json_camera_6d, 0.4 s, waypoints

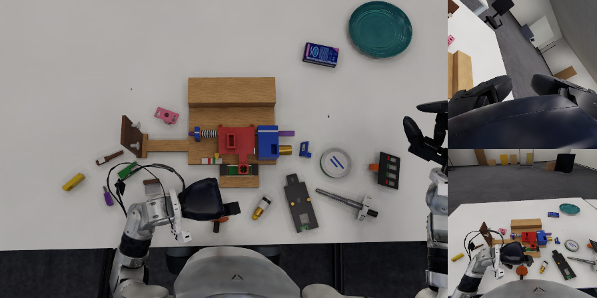R 299 -55 508, -81 -55 20, 29 -66 -69, 21, tips -19 66 119, -19 101 118, -53 46 56. L -22 147 752, 18 34 92, 98 -6 -17, 65, tips 13 46 125, 17 127 124, 51 52 62. Camera 832, 0 -22 -98
{"right": {"position": [0.299, -0.055, 0.508], "rotation": [-0.515, 0.500, -0.696, 0.287, -0.665, -0.690], "gripper": 0.021, "thumb": [-0.019, 0.066, 0.119], "index": [-0.019, 0.101, 0.118], "middle": [-0.053, 0.046, 0.056]}, "left": {"position": [-0.022, 0.147, 0.752], "rotation": [0.003, -0.939, 0.343, 0.984, -0.059, -0.169], "gripper": 0.065, "thumb": [0.013, 0.046, 0.125], "index": [0.017, 0.127, 0.124], "middle": [0.051, 0.052, 0.062]}}

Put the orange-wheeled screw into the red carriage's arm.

{"right": {"position": [0.302, -0.055, 0.494], "rotation": [-0.519, 0.527, -0.673, 0.294, -0.629, -0.720], "gripper": 0.028, "thumb": [-0.019, 0.066, 0.119], "index": [-0.019, 0.101, 0.118], "middle": [-0.053, 0.046, 0.056]}, "left": {"position": [-0.017, 0.163, 0.766], "rotation": [0.047, -0.935, 0.352, 0.984, -0.017, -0.177], "gripper": 0.071, "thumb": [0.013, 0.047, 0.125], "index": [0.017, 0.126, 0.124], "middle": [0.051, 0.052, 0.062]}}
